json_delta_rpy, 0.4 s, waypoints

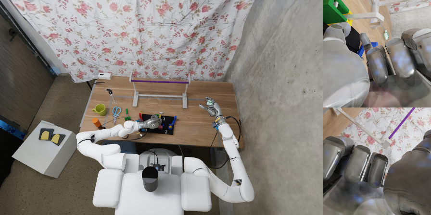R 488 -314 350, 42 86 -28, -82 49 30, 95, tips -76 -108 235, -75 -223 234, -29 -143 139, -8 -144 134, 11 -149 126. L 475 23 101, 88 -17 -45, 0 -94 35, 21, tips -62 151 219, -61 181 220, -33 154 124, -12 156 120, 8 162 113. Camera -193 -43 1420, 51 2 -86, 5 -100 0

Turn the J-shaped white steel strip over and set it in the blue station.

{"right": {"position": {"x": -6.0, "y": 47.6, "z": -27.7}, "rotation": {"roll": -11.8, "pitch": -0.6, "yaw": 5.5}, "grip": 0.78, "thumb": {"thumb_x": 4.1, "thumb_y": -10.9, "thumb_z": 2.4}, "index": {"index_x": 4.9, "index_y": 12.1, "index_z": 3.4}}, "left": {"position": {"x": -3.2, "y": 17.6, "z": 12.2}, "rotation": {"roll": -13.4, "pitch": 10.6, "yaw": 4.4}, "grip": 0.25, "index": {"index_x": 0.0, "index_y": -0.1, "index_z": 0.0}}}
